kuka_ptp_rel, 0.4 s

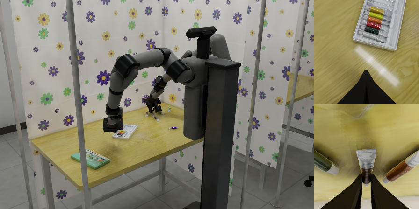R joints -63 8 -92 -39 -49 -21 -31, 561 -123 15, 35 -8 -93, 23 97 0, 11. L joints -34 97 -75 -115 48 -6 -13, 306 319 84, 50 -40 -77, -63 -78 0, 0. Camera -1088 1146 823, 73 -59 -34, -63 -78 0

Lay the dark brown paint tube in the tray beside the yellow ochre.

R: PTP_REL {A1 -6.61, A2 3.31, A3 -3.78, A4 -11.37, A5 3.40, A6 0.12, A7 -1.69}
R: GRIP(0.0)
